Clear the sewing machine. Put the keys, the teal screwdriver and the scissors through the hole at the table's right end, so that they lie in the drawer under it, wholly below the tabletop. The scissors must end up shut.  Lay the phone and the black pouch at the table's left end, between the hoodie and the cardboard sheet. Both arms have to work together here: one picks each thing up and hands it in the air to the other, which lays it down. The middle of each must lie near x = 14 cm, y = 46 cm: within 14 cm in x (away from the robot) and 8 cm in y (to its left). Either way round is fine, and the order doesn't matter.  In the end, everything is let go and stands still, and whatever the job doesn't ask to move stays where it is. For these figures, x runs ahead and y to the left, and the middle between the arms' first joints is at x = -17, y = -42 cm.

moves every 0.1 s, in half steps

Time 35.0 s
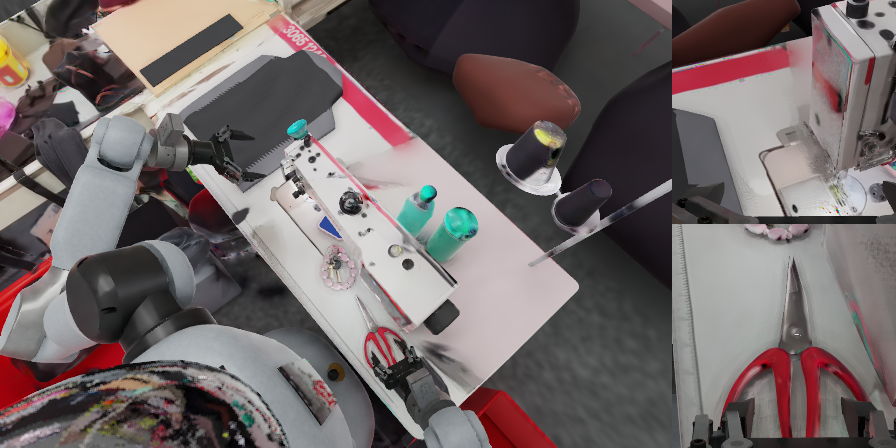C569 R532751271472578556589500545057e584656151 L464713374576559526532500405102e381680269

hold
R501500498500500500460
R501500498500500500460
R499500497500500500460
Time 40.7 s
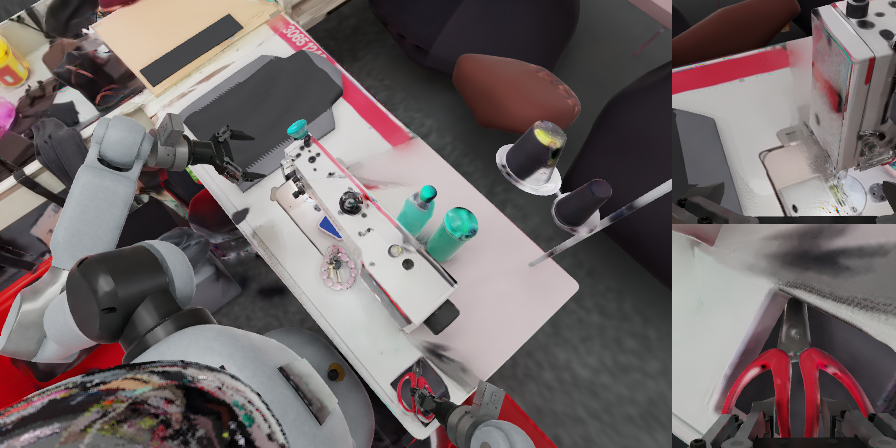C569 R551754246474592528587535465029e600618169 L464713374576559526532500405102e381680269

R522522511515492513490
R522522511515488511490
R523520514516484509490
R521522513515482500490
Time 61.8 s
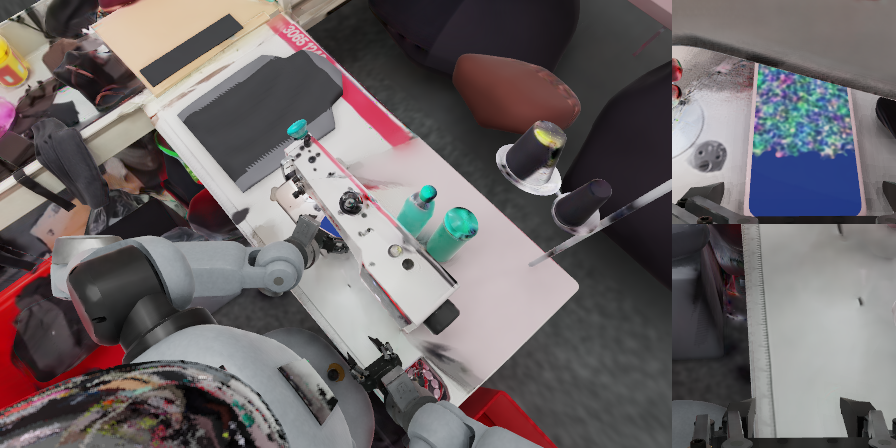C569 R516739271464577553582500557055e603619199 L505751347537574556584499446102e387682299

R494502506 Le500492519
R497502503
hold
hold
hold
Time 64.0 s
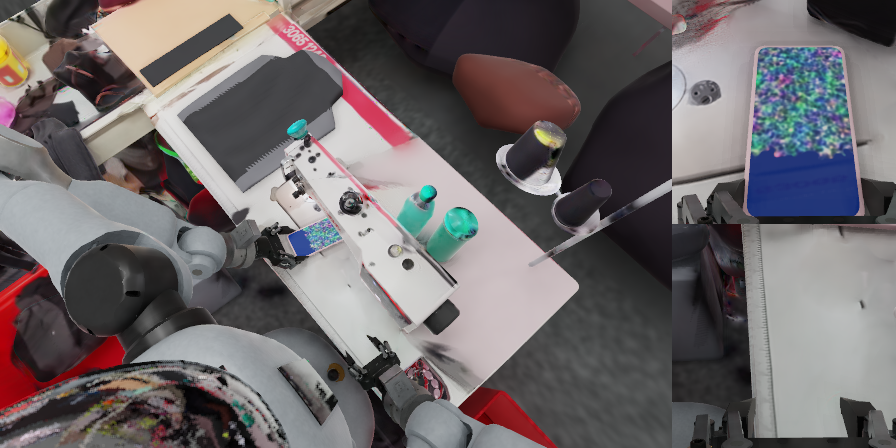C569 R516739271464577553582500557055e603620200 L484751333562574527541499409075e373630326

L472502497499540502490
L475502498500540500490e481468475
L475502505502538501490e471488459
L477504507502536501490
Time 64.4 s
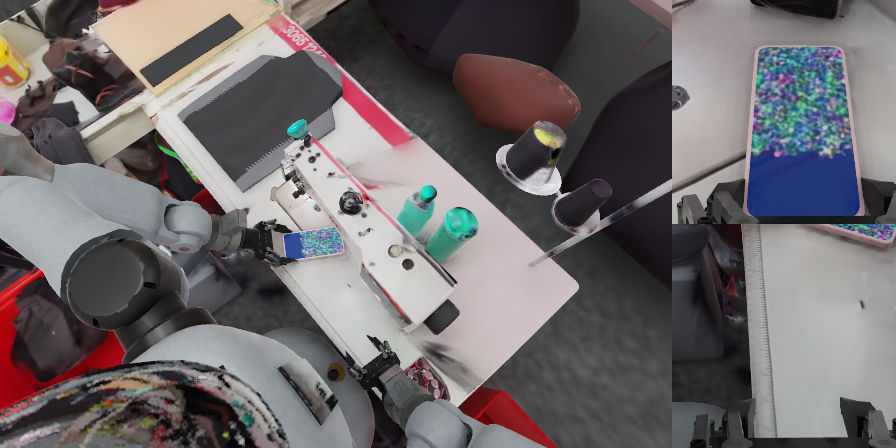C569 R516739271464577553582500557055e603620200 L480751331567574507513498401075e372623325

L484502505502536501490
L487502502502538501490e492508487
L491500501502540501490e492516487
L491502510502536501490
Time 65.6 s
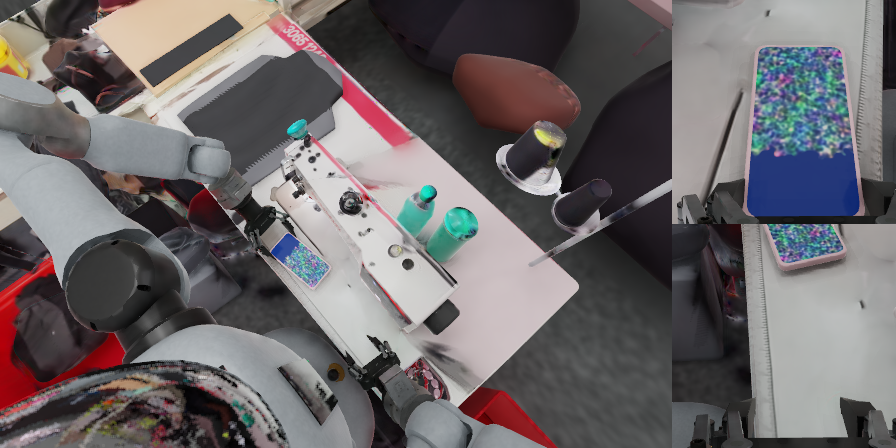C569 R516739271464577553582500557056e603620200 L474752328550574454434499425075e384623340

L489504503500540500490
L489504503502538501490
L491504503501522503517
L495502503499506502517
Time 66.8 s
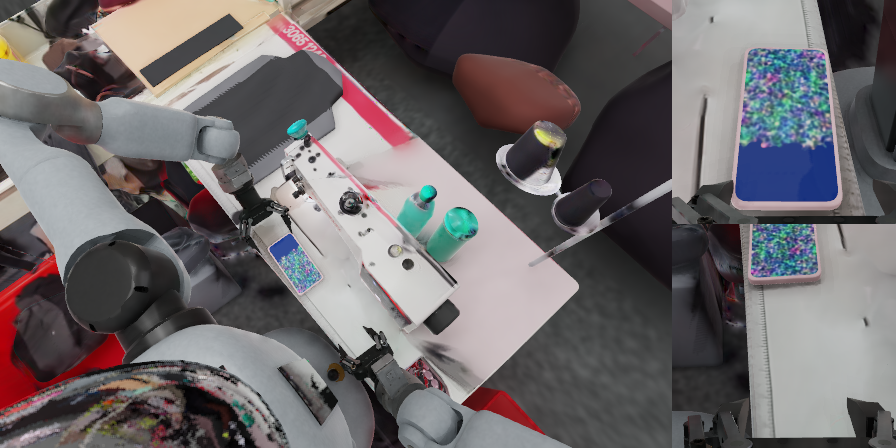C569 R511739277463576553582499557066e603624206 L468747330539574445419498441091e386623341

R470500541 L491462522
R468502540501498503512 L491462516
R463504551499500502512 L486450512
R455502563502498501509e484544550 L486442519
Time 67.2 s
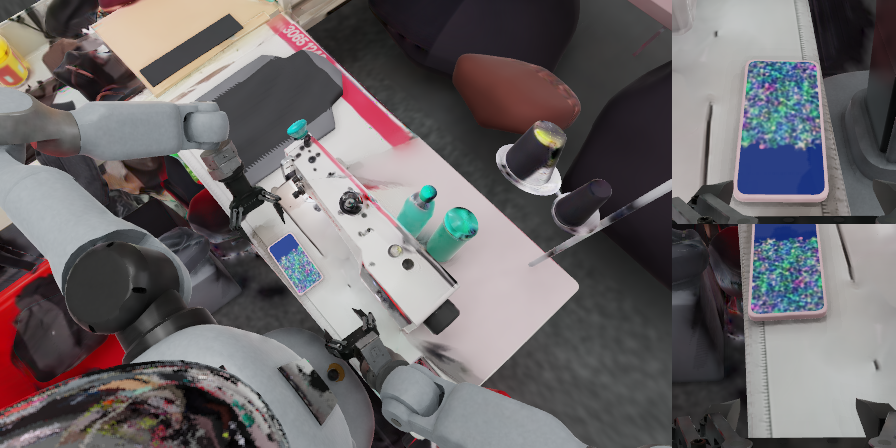C569 R504740287462576553581500558077e600629216 L464738333539574445419498441091e377626332

R468500540e490532526 L496460513
R468500540502498501512 L500456506
R463502551502498501512 L501444498
R458500560504498501509 L503438499
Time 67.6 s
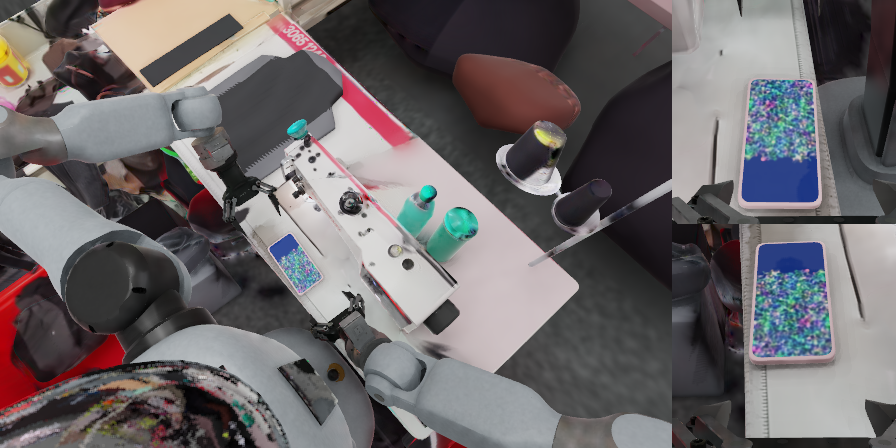C569 R497740296461575554581499559088e597635224 L463728334539574445419498441091e372628326

R470502541e485536520 L503454499
R475502534500500500513e489538509 L503462497
R475502532499500502512 L504464495e492486491
R477500533501498503510 L504466495e496480494
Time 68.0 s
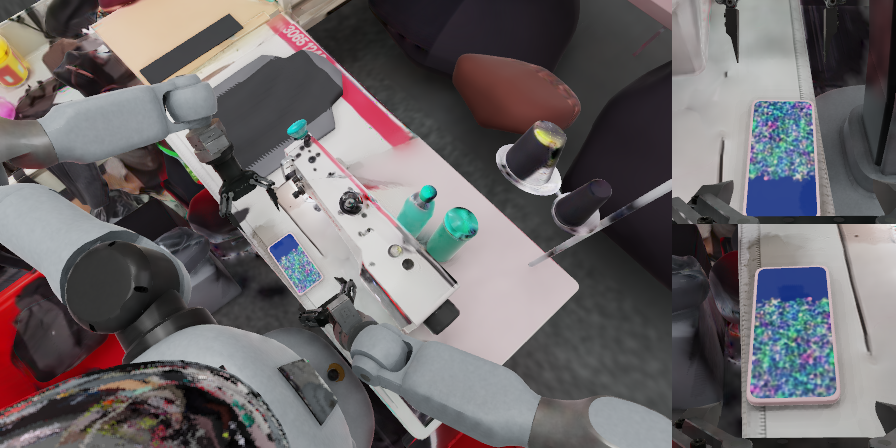C569 R492741303461575554580499560100e594641228 L464720334540574445420499441091e370627322

R484502524 L501474496
R488502519e492530498 L501480496
R489500515e494534492 L501484498
R490500512 L501486498
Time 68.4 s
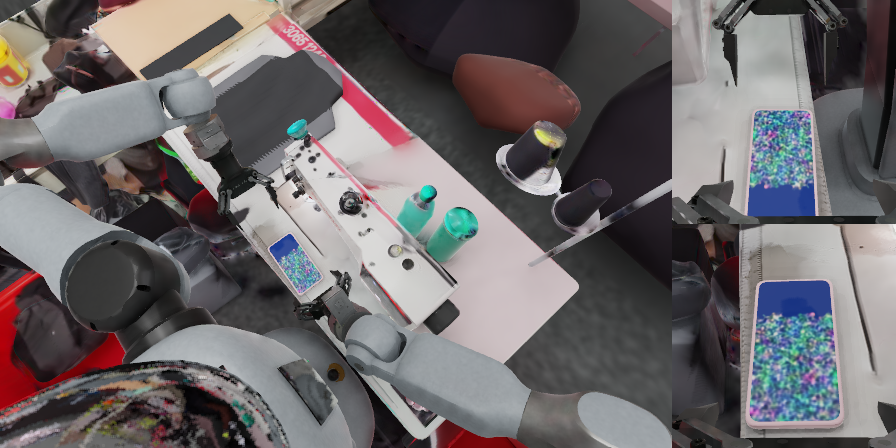C569 R489741307460574554580500560101e593645229 L464717334539574445419499441091e370626321

R493500510 L501488498e498486499
R493500510 L501488498e500484500
R493500510 L501490498
R495500509e496518494 L503490499
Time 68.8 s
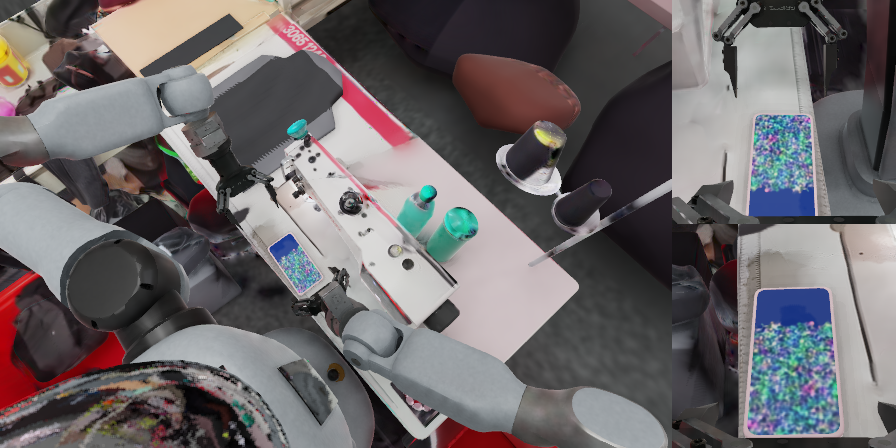C569 R488741309460574554580499560101e592647230 L464715333539574445419499441091e369624321

R494500506e497520491 L501492498
R497500503 L501494498
hold
hold
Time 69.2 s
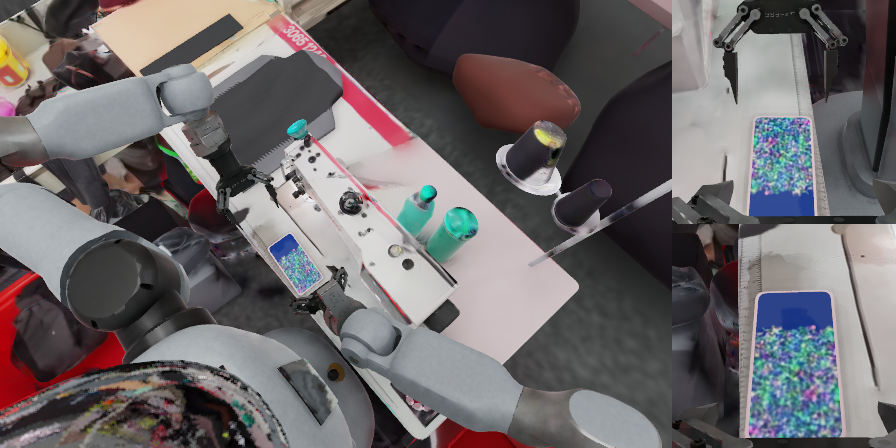C569 R487741309460574554580500560101e591649230 L464714333539574445419499441091e369624321

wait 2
R493512508
R487524515500502500500
R481530519
R481528519
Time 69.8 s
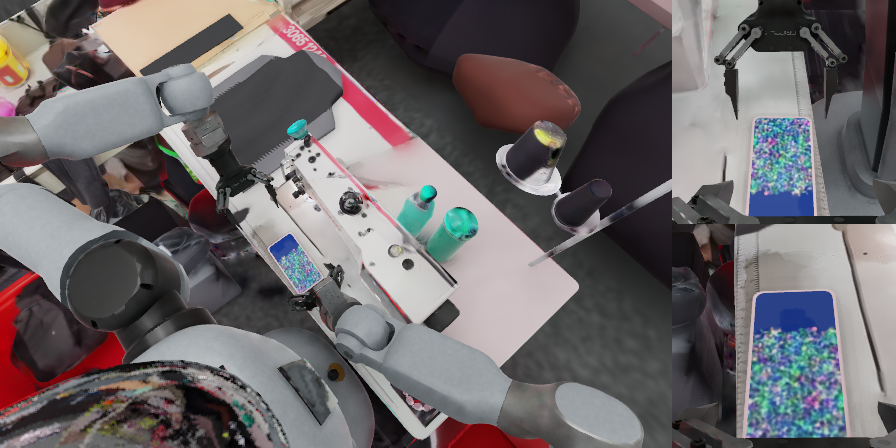C569 R485745312461574554581500559101e588653231 L464714333539574445419499441091e369625321

R486524517e482532503
R491514510e490528493
R493510508
R495510509
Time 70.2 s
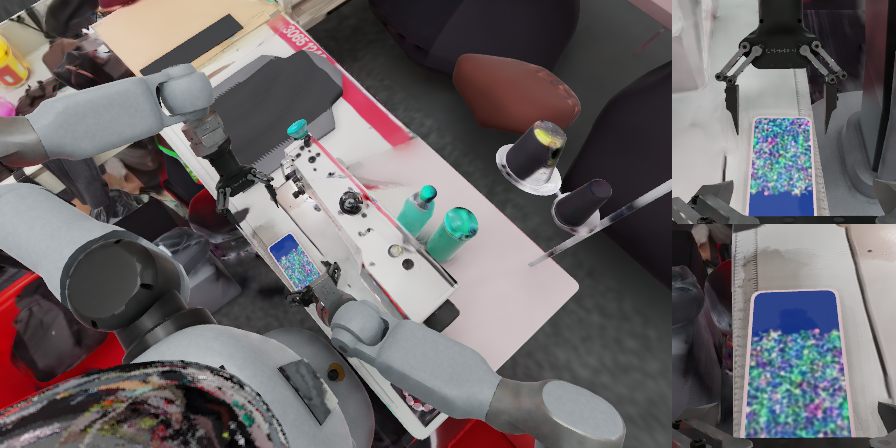C569 R483748315461574554581500559101e586657232 L464714333539574445419499441091e369625321

R493510508
R491508508
R492508506
R492508506e493518496
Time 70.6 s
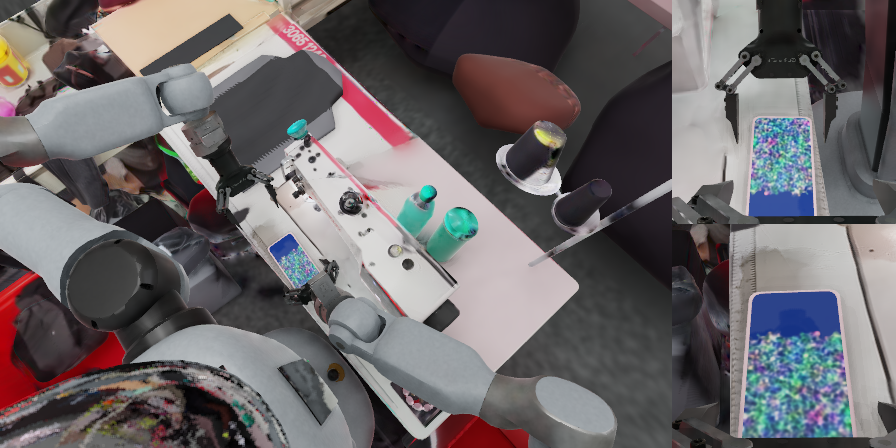C569 R482750316461574554580499559101e585659233 L464714333539574445419499441091e369625321

R494508506e492520493
R494506504
R499504504
hold
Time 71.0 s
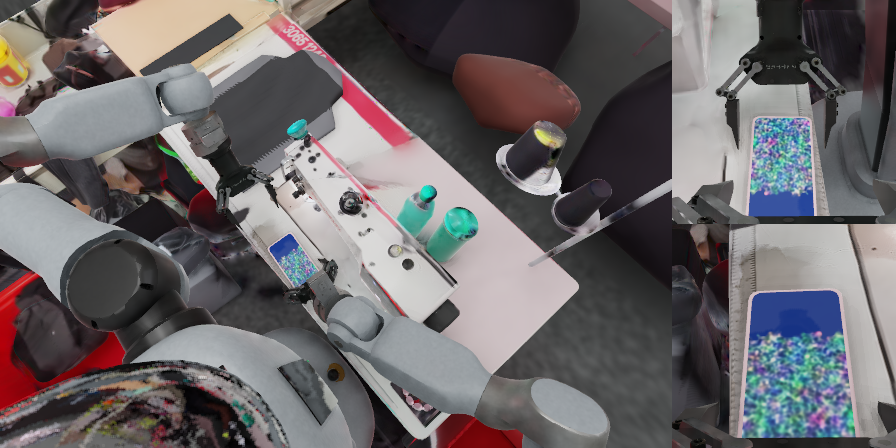C569 R481751317461574554581500559101e584661232 L464714333539574445419499441091e369625321

hold
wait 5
R512480483
R523460467
R532448460
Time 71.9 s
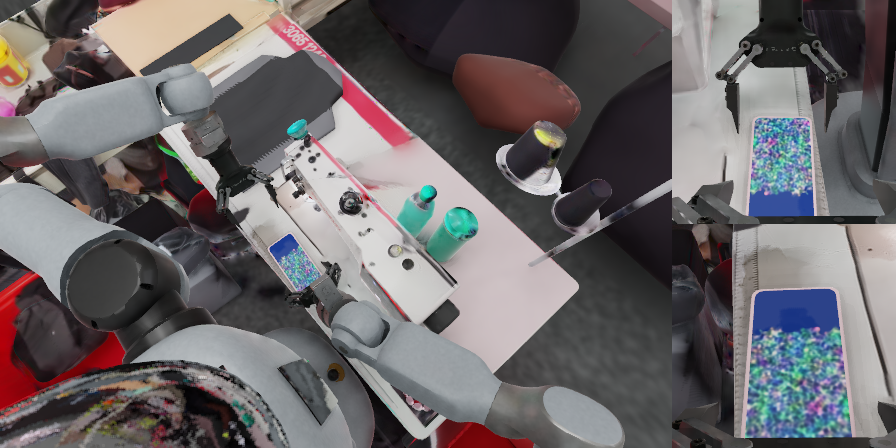C569 R484747313461574554580500559101e587658230 L464714333539574445419499441091e369625321

R530446459
R501468498
R472492535
R474502536
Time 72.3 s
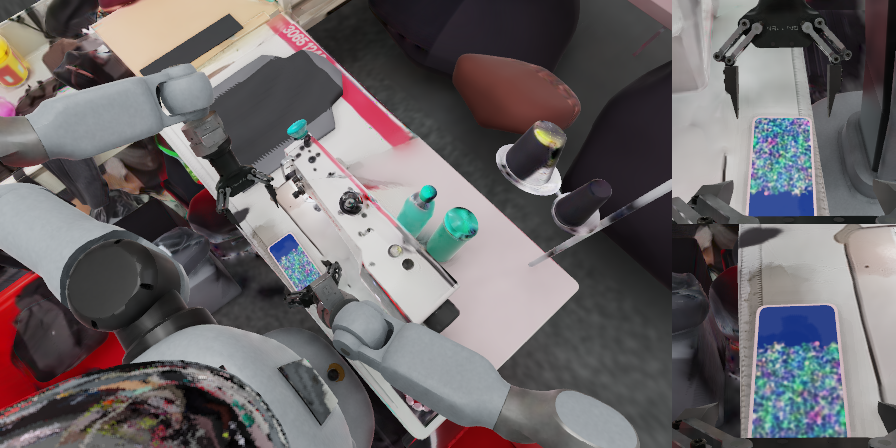C569 R483742314460574554580500560101e588656229 L464714333539574445419499441091e369625321

R486516523
R489526522
R489520513e488504519
R492518512
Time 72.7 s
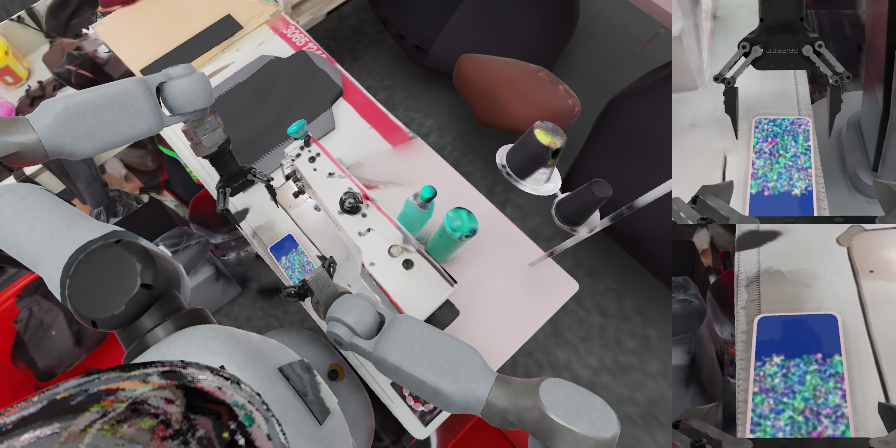C569 R480745317460574554580500560101e585658233 L464714333539574445419499441091e369625321

R493520515
R491520516
R496514507
R496510505
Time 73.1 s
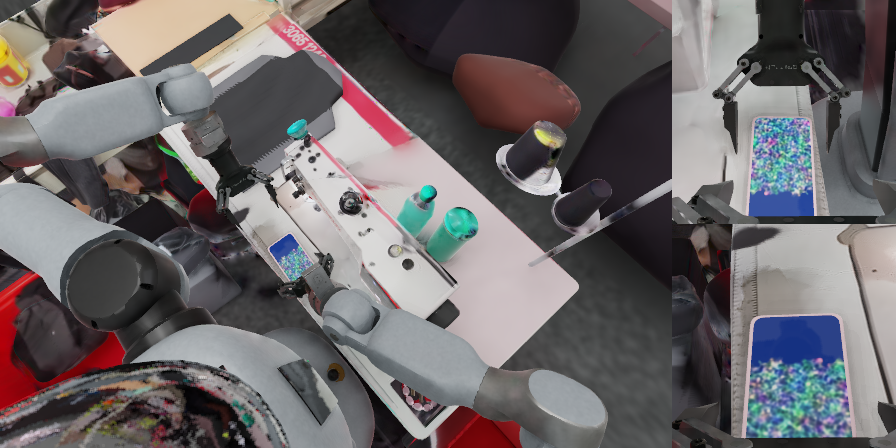C569 R479748320460574554580500559101e583660236 L464714333539574445419499441091e369625321

R496512507
R494512506
R496510505e493516496
R496508505e494516494
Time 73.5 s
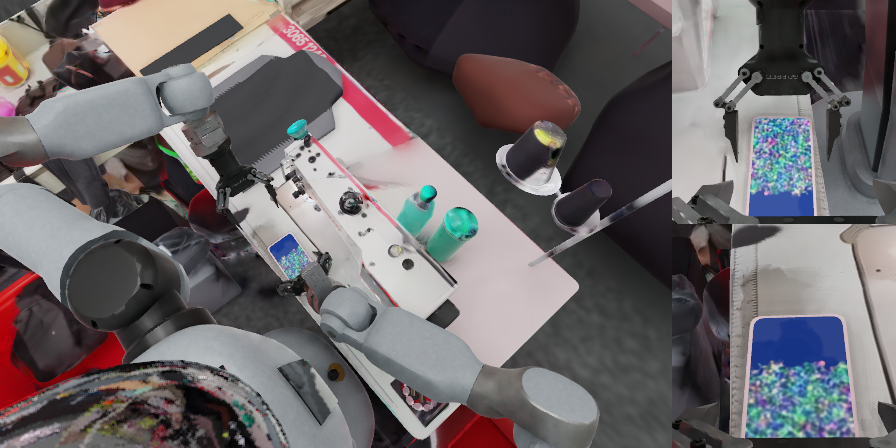C569 R478750321460574554580499560101e581661236 L464714333539574445419499441091e369625321

R496508505
R498510508
R498506506
hold
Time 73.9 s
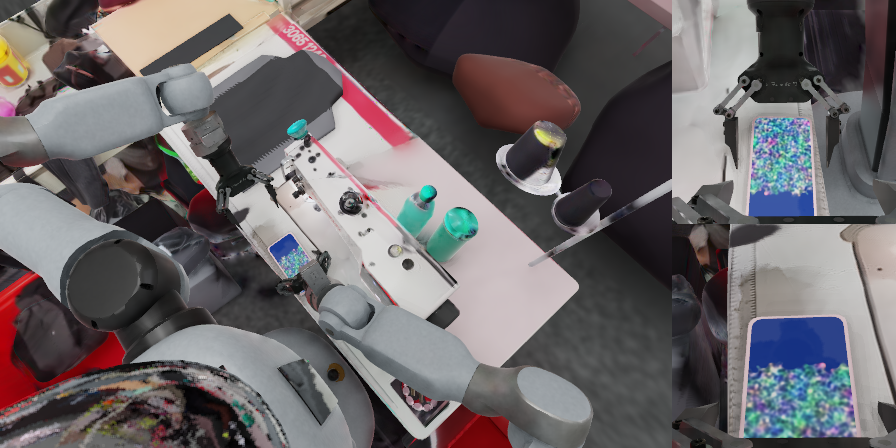C569 R477751322460574554580500559101e580663236 L464714333539574445419499441091e369625321

hold
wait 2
R512480483
R523460467
R530448459
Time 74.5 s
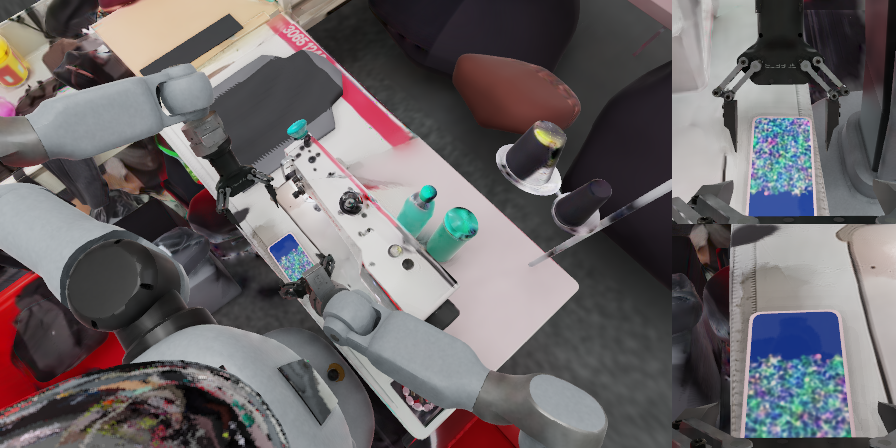C569 R480747318461574554581500559101e584660233 L464714333539574445419499441091e369625321

R528446459
R530470457
R532492458502496501500
R515516480e511484493
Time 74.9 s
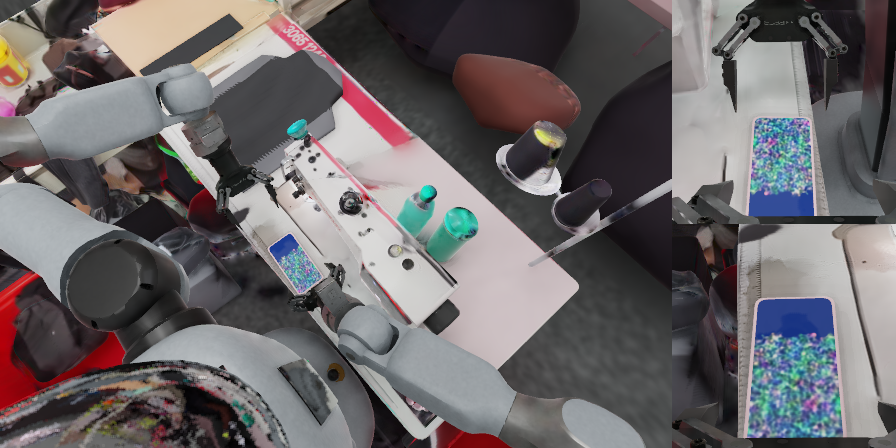C569 R486742311460574554580499560101e590656227 L464714333539574445419499441091e369625321

R496526507e491500520
R483528520
R488528519
R489522513
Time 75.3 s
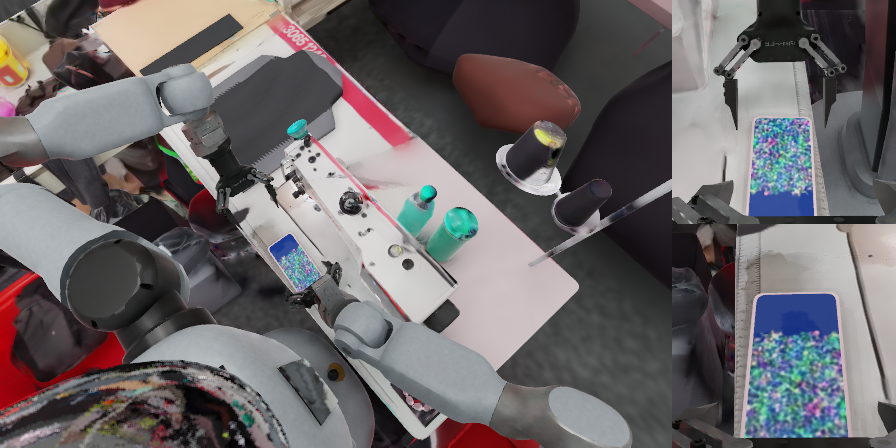C569 R484747314459574554579499561101e587657230 L464714333539574445419499441091e369625321

R496512507
R494510504
R494512506
R494512506
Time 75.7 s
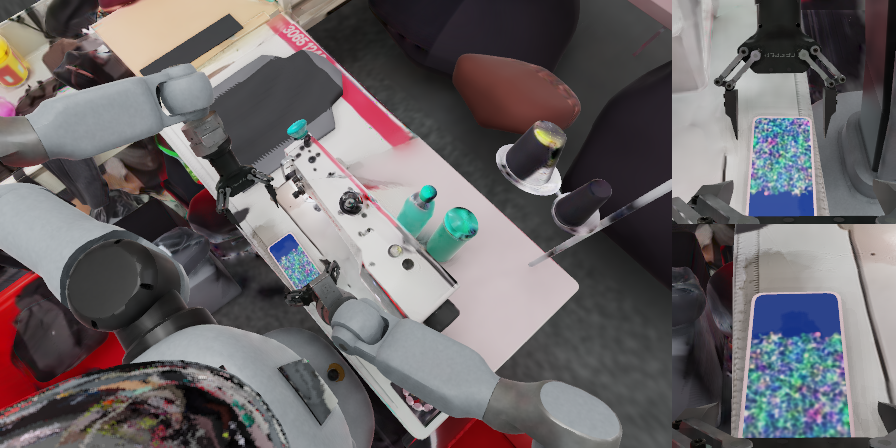C569 R482749315460574554580499561101e586658232 L464714333539574445419499441091e369625321

R496510507
R494508504
R494508504
R494508504e492516498
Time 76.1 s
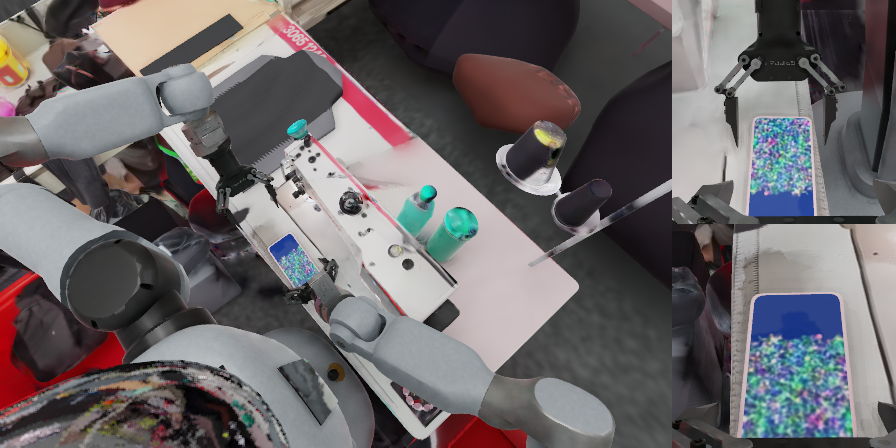C569 R481750317460574554579499561101e585659233 L464714333539574445419499441091e369625321

R497508503e494516494
hold
hold
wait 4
R514480483
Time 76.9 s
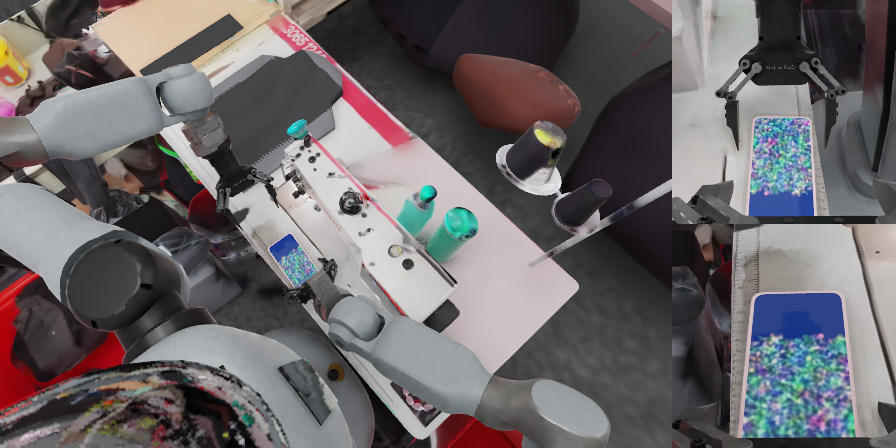C569 R482751316460574554579499561101e585660231 L464714333539574445419499441091e369625321

R525460468
R529446461
R525444460
R496468499500502500500
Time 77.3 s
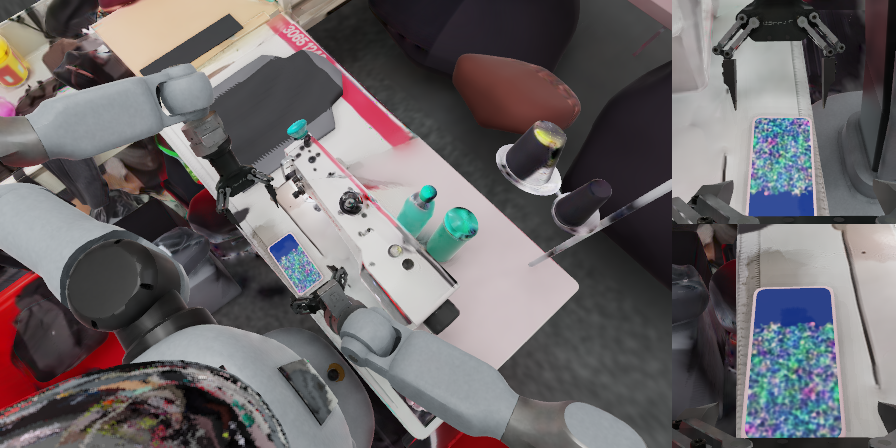C569 R487742310460574554580499560101e590656226 L464714333539574445419499441091e369625321

R468490536500504500500
R466500533
R480514523e481502532
R486526523e481504532
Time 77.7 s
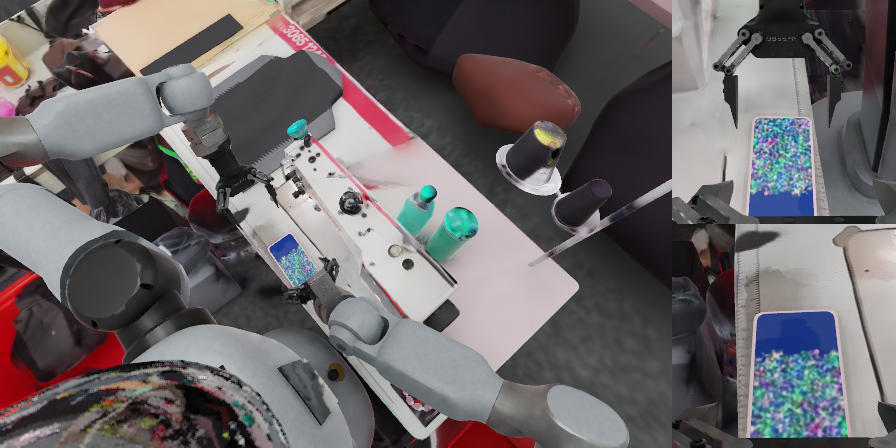C569 R482743316461574554581500559101e586658231 L464714333539574445419499441091e369625321

R491518516
R491518514
R487518515
R487520515
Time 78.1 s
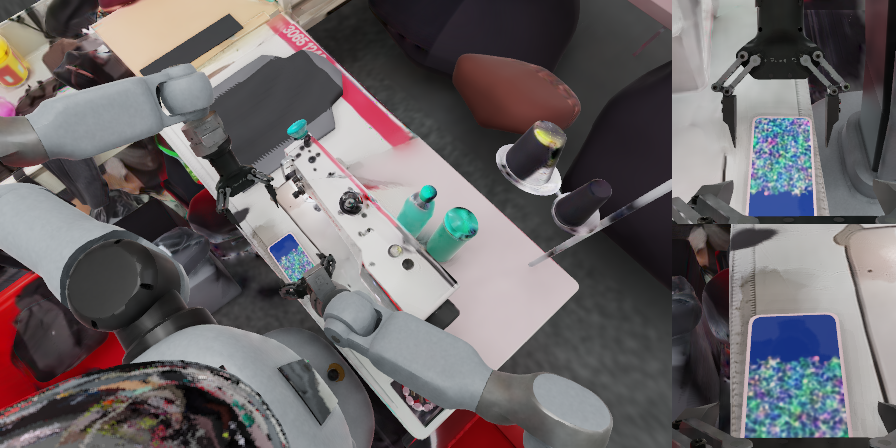C569 R480747319461574554581499559101e584659234 L464714333539574445419499441091e369625321

R491512508
R492510506
R491510508
R491510508
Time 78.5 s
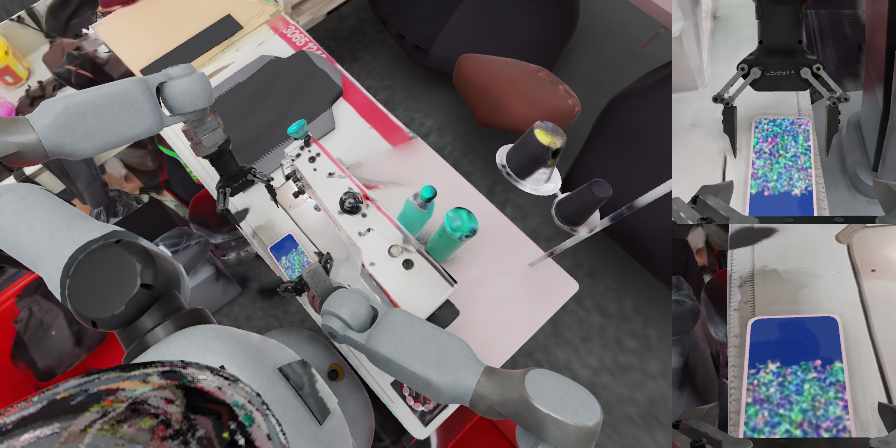C569 R479749321461574554581499559101e582661236 L464714333539574445419499441091e369625321

R494510506
R494508504e492516498
R494508504e493516496
R494508506
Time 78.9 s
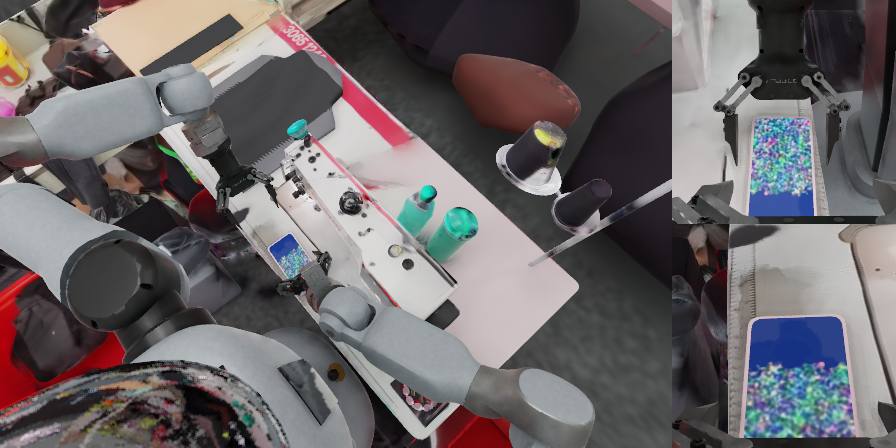C569 R478751322461574554581499559101e580663236 L464714333539574445419499441091e369625321

R496506505
R495500503
hold
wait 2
R506500489
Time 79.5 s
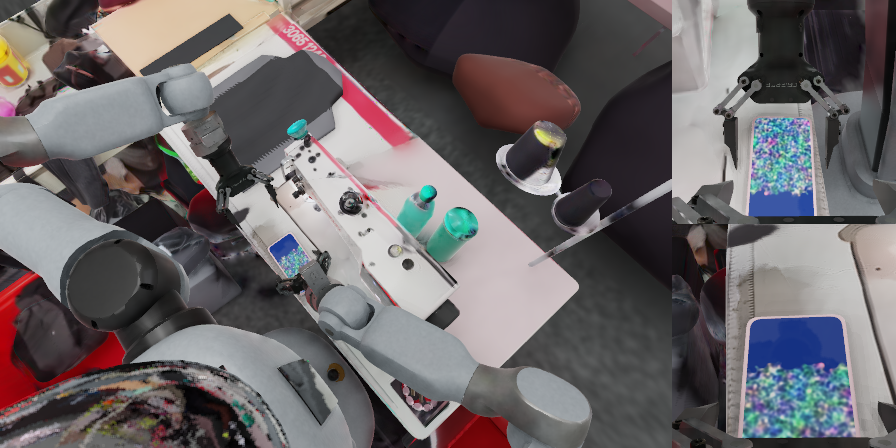C569 R477751322461574554581499559101e580663236 L464714333539574445419499441091e369625321

R515500480
R520500471500498500500
R520498471
R512500481500498500460
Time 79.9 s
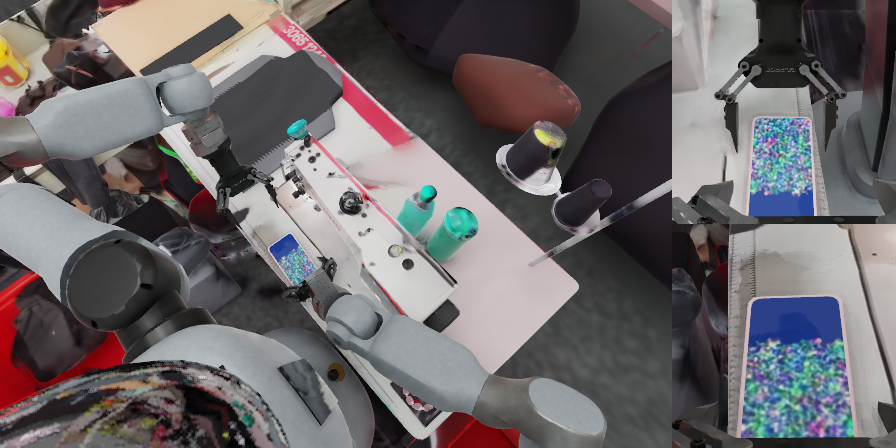C569 R481751318460574554580499560098e583662232 L464714333539574445419499441091e369625321

R502500492500498500460
R499498497500498500463
R501498498500500500481
R500498500500500500482
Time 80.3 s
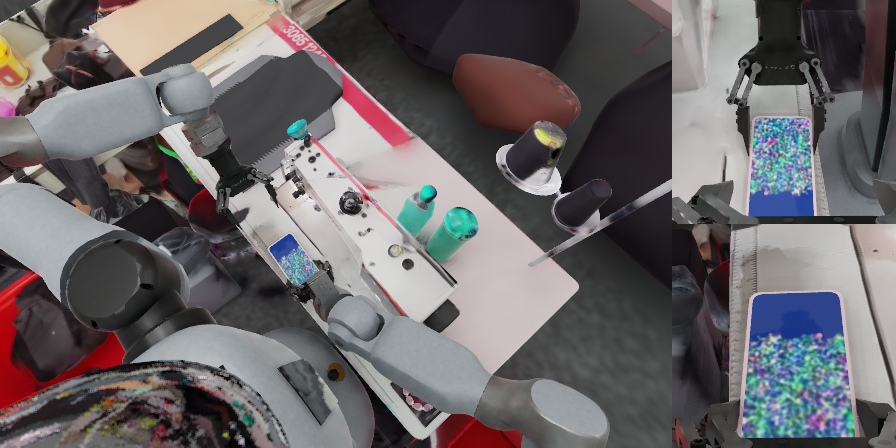C569 R481751317460574554580499560075e584661232 L464714333539574445419499441091e369625321

R498500499500500500482
R498472499
R498442499
R491410510
R484400512
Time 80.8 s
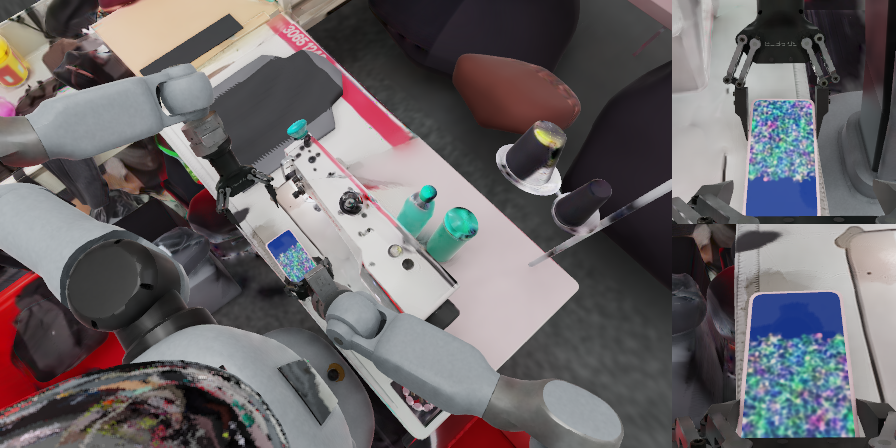C569 R481740317461575553580500560075e586657233 L464714333539574445419499441091e369625321

R479392514504496501490
R477390514e511436533
R488430513e506450527
R493470508
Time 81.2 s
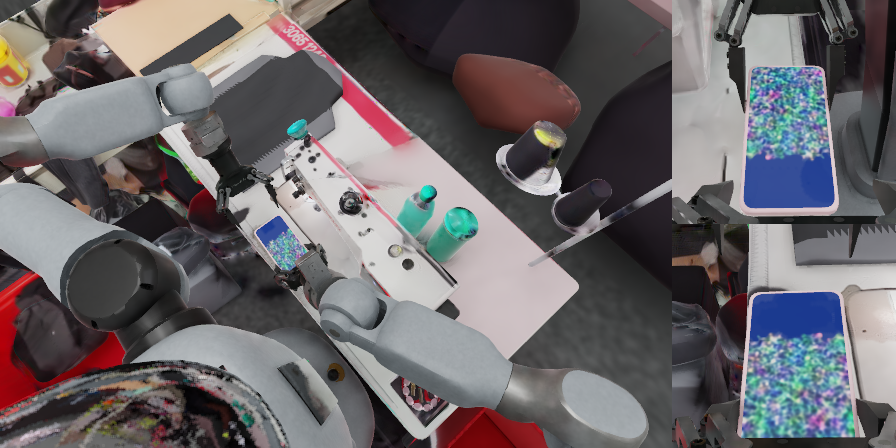C569 R478724319459574554579499561075e587649237 L464714333539574445419499441091e369624321

hold
hold
L516518490500498500509
L529532482500498500509
L526530479499500502507
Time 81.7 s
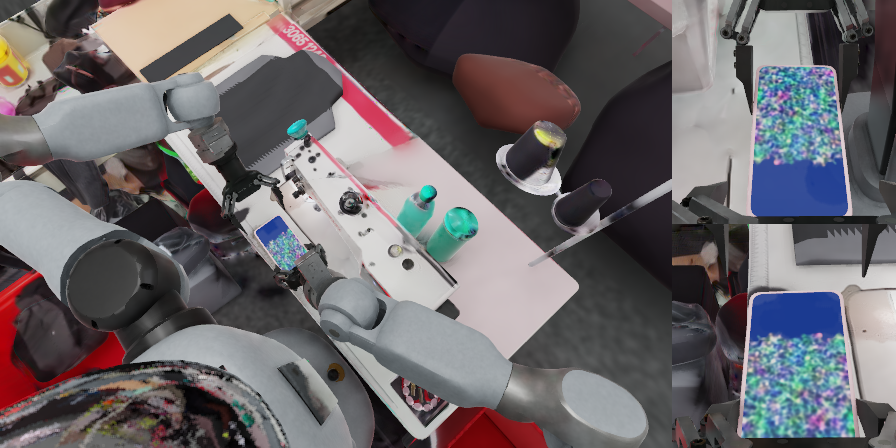C569 R478724319460574554579499561075e587649237 L468717331540574446420499440099e370624323

L519524481
L517524480
L515522480
L509514486
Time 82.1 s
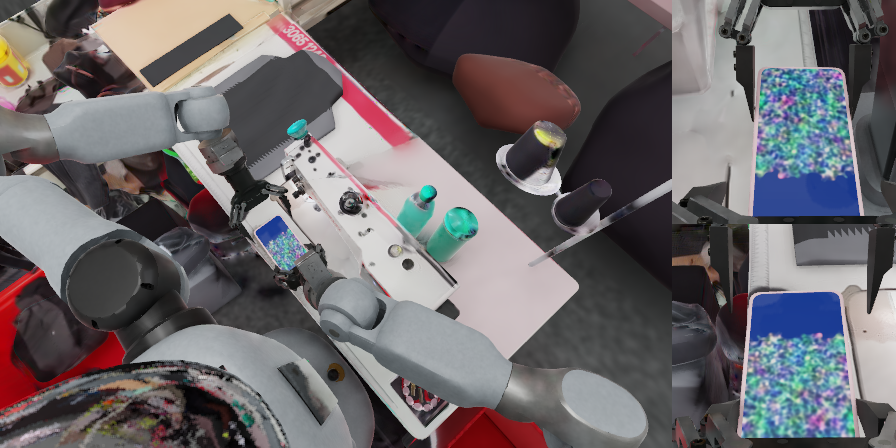C569 R478724319459574554579499561075e587649237 L471721328540574446420499440100e372624326

L507512490e502508501
L507512492e502510501
L509508492
L506508494
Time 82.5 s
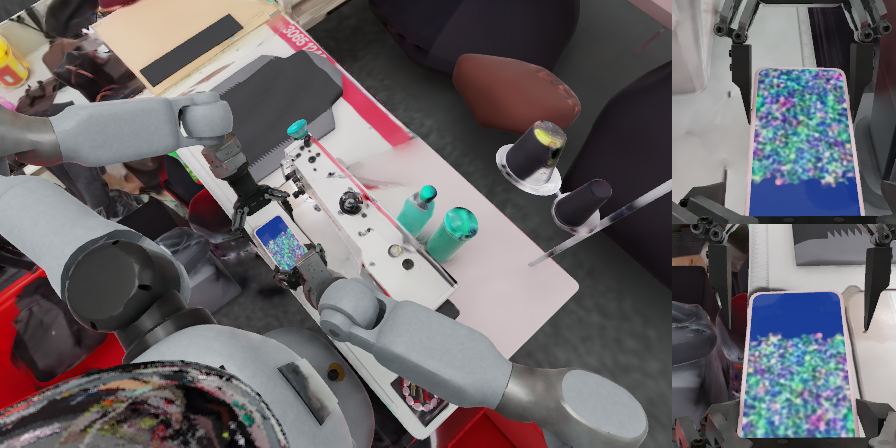C569 R478724319459574554579499561075e587649237 L472723326540574446420499440100e372625326

L506508494
L506508494
L506508494
L504506493
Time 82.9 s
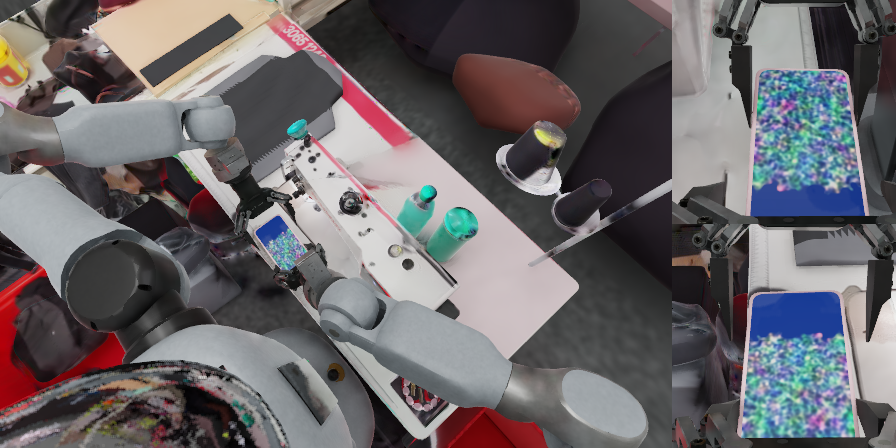C569 R478724319459574554579499561075e587649237 L473725325540574446420499440100e373625327

L501504496500500500460
L501502498500500500460
L500502500500500500464
L502500501500500500481
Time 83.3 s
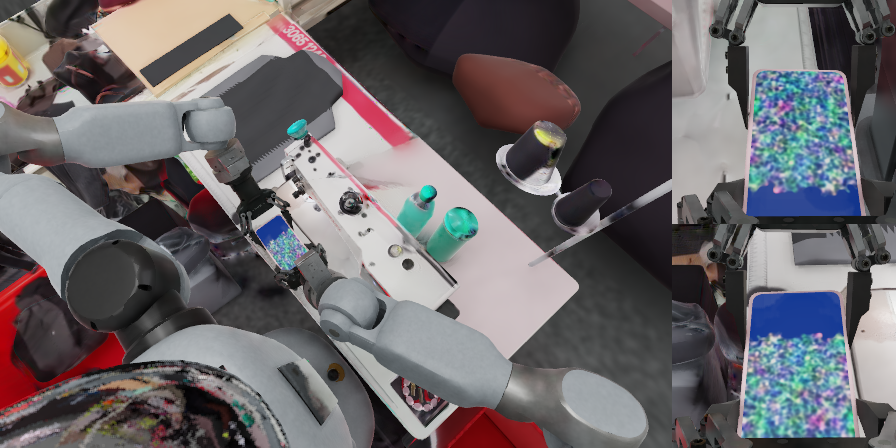C569 R478724319460574554579499561075e587649237 L473725325540574446420499440075e373625327

L500500500500500500481
L500500500500500500481
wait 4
R500500500499500502519
R500500500499500502519
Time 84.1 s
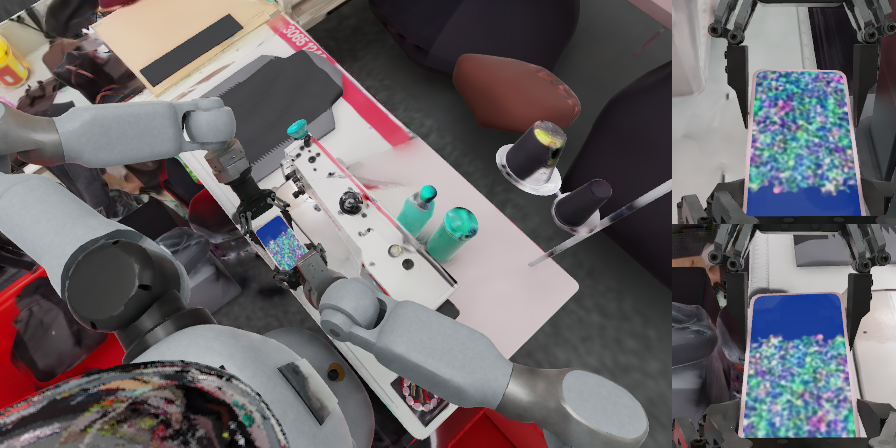C569 R477724319459574554579500561082e587649237 L473725325540574446420499440075e373625327

R503500499500500500516
R506504500499500497506
R506506500
R504504501
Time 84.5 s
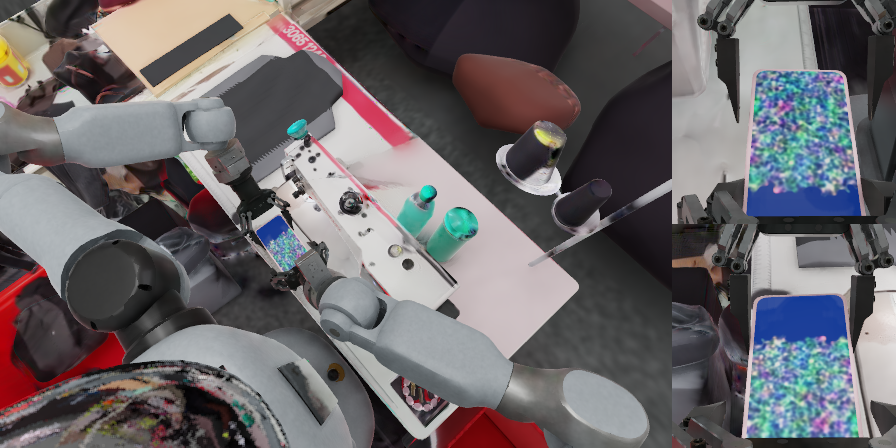C569 R477724319459574553579500561093e588648237 L473725325540574446420499440075e373625327

R504502501
R511478491 L482498524
R519454481 L462496547
R519436479504500501500e526430490 L454494565500496500490
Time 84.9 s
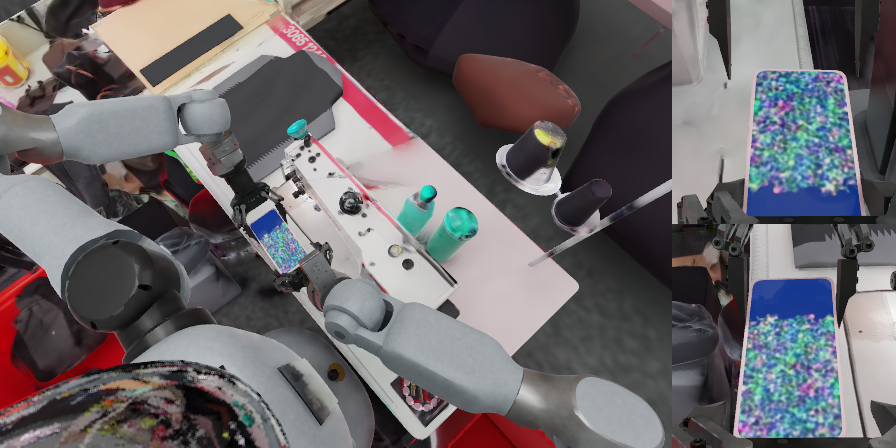C569 R480718317459574553579500561093e590645235 L468724330539574445420498441075e372625326

R511458485e517428505 L471496543
R511454493508500502500 L471496539503488499490
R509440497512500508500 L458492541501482498490
R509436499513500511500 L457492543500480500490
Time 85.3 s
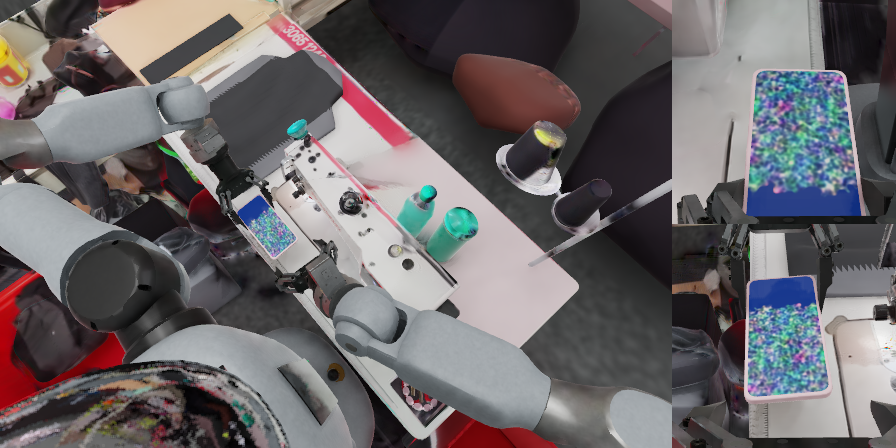C569 R482708316456569558579499561093e594635231 L461723338544574449425499434075e369626321

R508436502515500511494e521468467 L460492540500476500490
R504430506519502514494e520472462 L455492536500472500490
R504438506517500512495 L454496532499474502490
R505442510517500514494 L456494539500472500490
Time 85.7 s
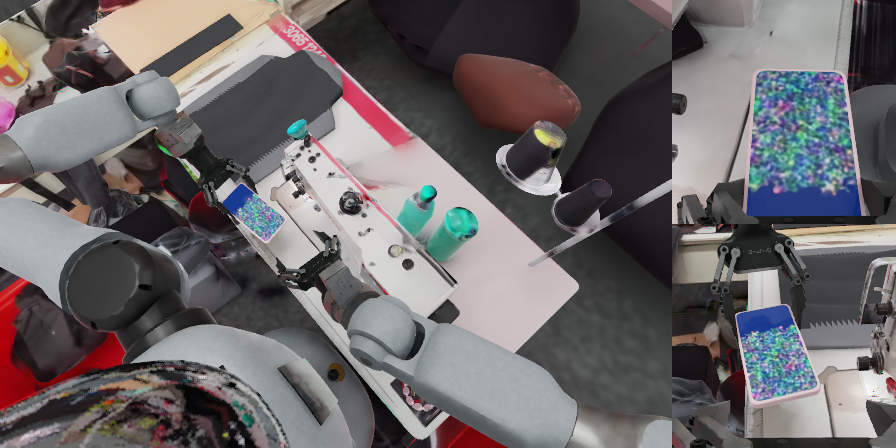C569 R483695318451557566580499560088e598631224 L453722345552574458438499422075e365626312

R508432521520500515495 L452492546500468500490
R509448518515502511500 L456496539500474500490e487490469
R511458525512500510495 L459496542500476500490e490490478
R512456535513498511500 L456494551500472500490
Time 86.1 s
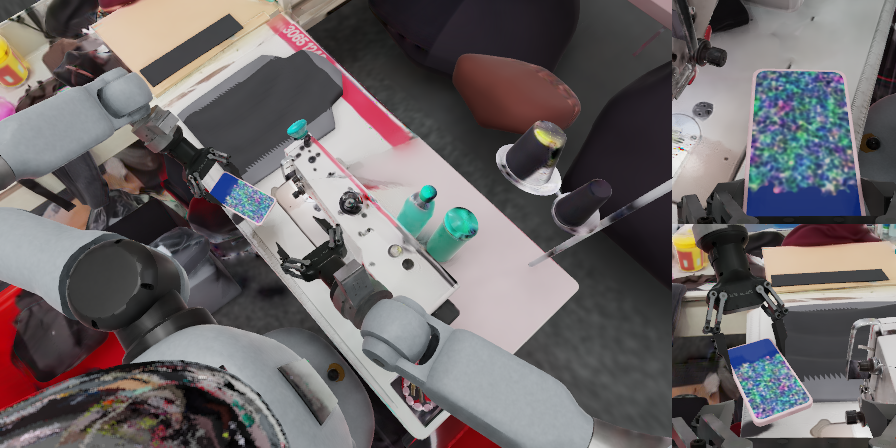C569 R484684322446545571579499561082e599631219 L445720354559574468453499412075e362626305

R521464540512502508500 L455498549500472500490
R525472548510502507500e500512494 L457498549500472500490
R524476558510500507500e497514501 L455496557500470500490
R529480562508500507500 L456496557500472500490
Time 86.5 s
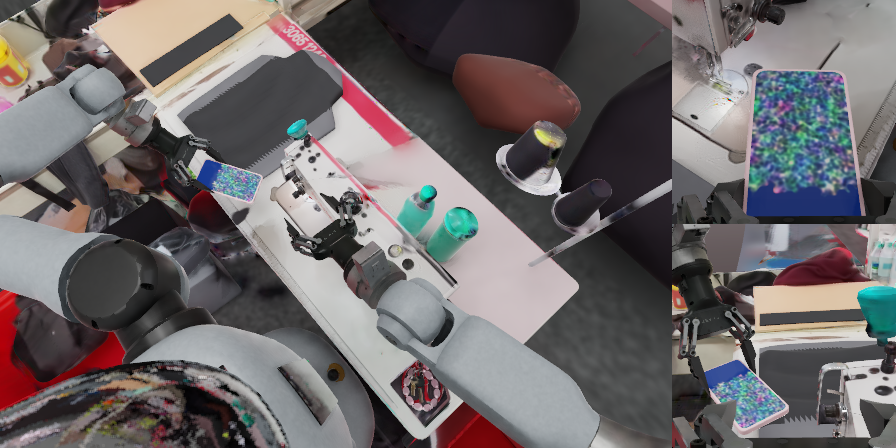C569 R488678332443536574579499561080e599632219 L436720364564574479471499404075e361626301

R527482561506500506495 L457496556500472500490
R529480568506500506495 L456496557500472500490
R529482568507500504500 L455496557500472500490
R529482568507500504500 L456496557503472499490
